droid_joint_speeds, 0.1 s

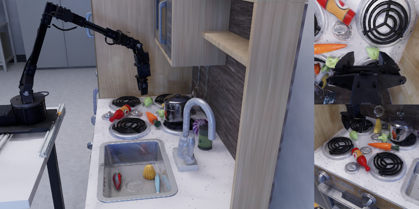R joints 18 24 3 -1 57 13, 367 117 79, 11 1 -99, -9 100 0, 53. Camera 291 -917 457, 12 91 -39, 99 -13 0

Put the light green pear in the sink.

[0.04, 0.10, -0.10, -0.02, -0.04, 0.03, 0.00]
